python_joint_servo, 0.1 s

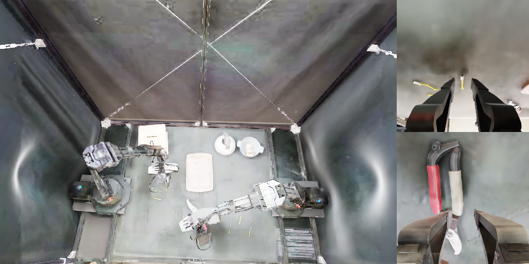R joints 15 34 -13 0 66 -101, -127 25 45, -1 4 -100, -42 91 5, 30. L joints 36 12 36 -32 60 139, 77 185 26, -48 -7 -87, 11 -99 1, 21. Camera -215 21 1247, 44 -1 -90, 2 -100 2
right.servo_j([0.262, 0.594, -0.220, -0.007, 1.144, -1.756])
right.gripper.move(0.030)
left.servo_j([0.633, 0.214, 0.636, -0.556, 1.043, 2.426])
left.gripper.move(0.021)

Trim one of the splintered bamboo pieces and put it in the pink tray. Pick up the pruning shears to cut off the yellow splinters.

right.servo_j([0.266, 0.619, -0.203, -0.010, 1.137, -1.759])
right.gripper.move(0.029)
left.servo_j([0.623, 0.227, 0.637, -0.555, 1.040, 2.423])
